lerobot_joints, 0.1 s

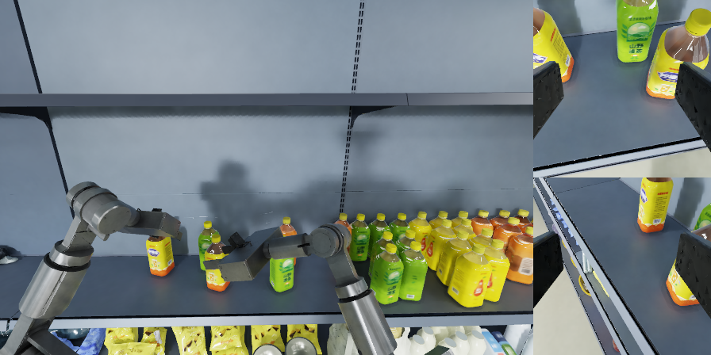R joints 155 -105 -105 -73 40 79 -21, 590 124 276, 45 78 -43, 87 -50 0, 66. L joints -141 -89 120 -109 -10 110 -27, 687 296 289, 71 -13 -69, -18 -98 0, 67. Torso joints 407. Base. Head 0 17. Camera 45 0 668, 96 -2 -29, -2 -100 0
{"right_j1.pos": 154.9, "right_j2.pos": -104.7, "right_j3.pos": -105.4, "right_j4.pos": -73.3, "right_j5.pos": 40.5, "right_j6.pos": 78.7, "right_j7.pos": -20.8, "right_grip.pos": 71, "left_j1.pos": -141.5, "left_j2.pos": -89.5, "left_j3.pos": 119.7, "left_j4.pos": -109.2, "left_j5.pos": -10.3, "left_j6.pos": 109.9, "left_j7.pos": -26.6, "left_grip.pos": 72, "t1.pos": 406.7, "forward.pos": 0.0, "left.pos": 0.0, "turn_left.pos": 0.0, "pan.pos": 0.0, "tilt.pos": 17.1}

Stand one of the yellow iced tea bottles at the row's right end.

{"right_j1.pos": 154.9, "right_j2.pos": -104.7, "right_j3.pos": -105.4, "right_j4.pos": -73.3, "right_j5.pos": 40.5, "right_j6.pos": 78.7, "right_j7.pos": -20.8, "right_grip.pos": 70, "left_j1.pos": -141.5, "left_j2.pos": -89.5, "left_j3.pos": 119.7, "left_j4.pos": -109.2, "left_j5.pos": -10.3, "left_j6.pos": 109.9, "left_j7.pos": -26.6, "left_grip.pos": 71, "t1.pos": 406.7, "forward.pos": 10.0, "left.pos": -0.8, "turn_left.pos": 0.0, "pan.pos": 0.0, "tilt.pos": 17.1}
